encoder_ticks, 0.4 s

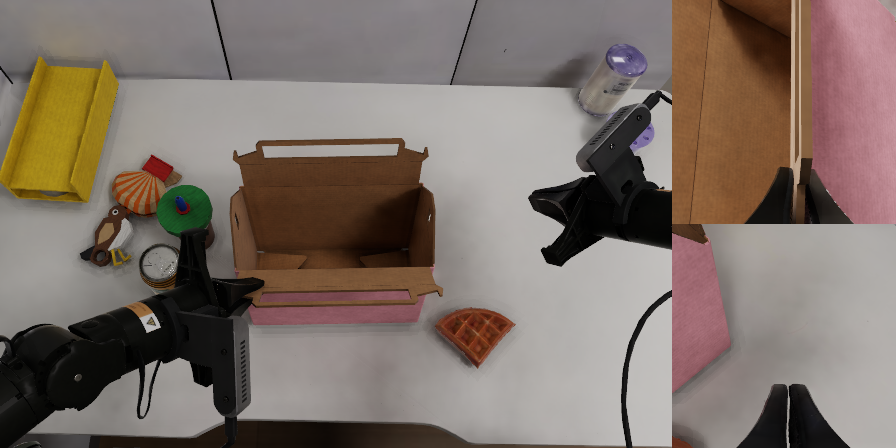R joints -15 77 -50 50 52 -86, 322 -246 230, 48 52 -71, 73 -68 0, 0. L joints -40 58 -31 -31 18 88, 208 93 237, 51 -61 -61, -78 -2 -62, 2. Camera 10 5 863, 40 -1 -91, 0 -100 1
1877,2926,1482,2619,2645,1066,0,1588,2705,1699,1697,2249,3047,2

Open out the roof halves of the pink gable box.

1877,2926,1482,2619,2645,1066,0,1521,2684,1747,1879,2186,2853,0
